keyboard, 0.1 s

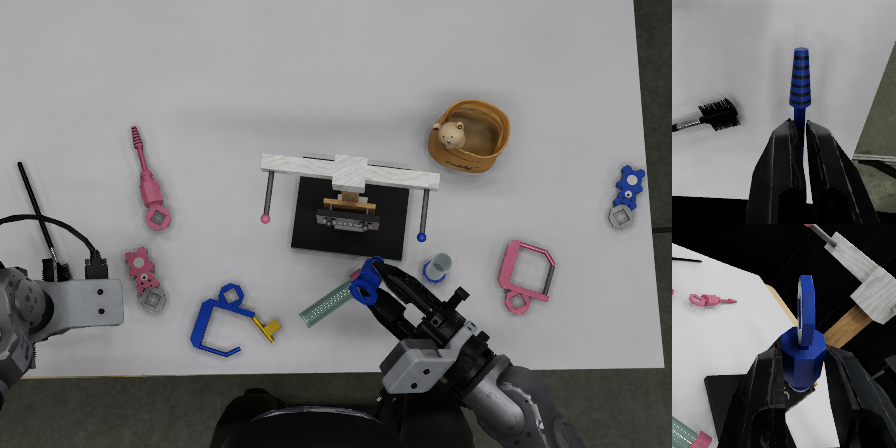R 37 847 103, -73 7 68, 49 -63 60, 22. L -302 982 74, 4 100 -2, 12 -2 -99, 5. Camera 1028, 0 98 18, 100 0 0

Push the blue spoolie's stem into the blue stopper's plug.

R> a1 f3 s1 i4 q3 l4 x22 L> d16 r7 w4 k2 q3 l6 x5
